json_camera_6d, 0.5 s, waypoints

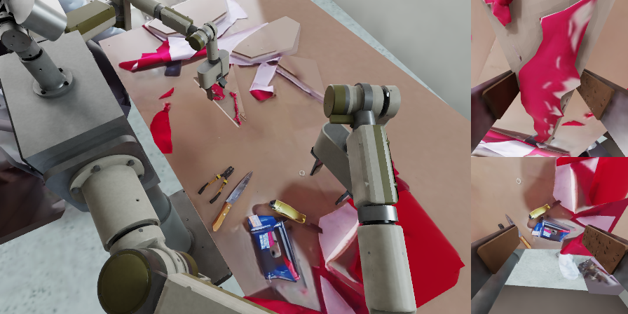R 228 69 684, -1 51 86, 54 73 -43, 84. L -83 -277 1186, 0 50 87, -65 66 -38, 68. Camera 983, 0 -50 -86
{"right": {"position": [0.228, 0.069, 0.684], "rotation": [0.843, -0.455, 0.285, 0.537, 0.728, -0.426], "gripper": 0.084}, "left": {"position": [-0.083, -0.277, 1.186], "rotation": [0.763, 0.558, -0.326, -0.646, 0.662, -0.380], "gripper": 0.068}}

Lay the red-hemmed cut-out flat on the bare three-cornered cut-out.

{"right": {"position": [0.228, 0.069, 0.684], "rotation": [0.844, -0.455, 0.284, 0.536, 0.729, -0.426], "gripper": 0.084}, "left": {"position": [-0.065, -0.327, 1.182], "rotation": [0.628, 0.672, -0.393, -0.779, 0.544, -0.313], "gripper": 0.027}}
